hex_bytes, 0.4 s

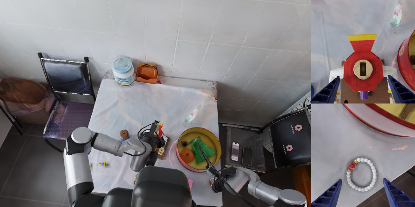R 389 1236 158, -12 99 12, 70 0 71, 67. L 26 1064 392, 26 71 66, 93 0 -37, 77. Camera 1264, 2 87 49, 100 -2 0

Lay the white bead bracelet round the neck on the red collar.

7FD7F484E80080080057C7F8806754800800800406
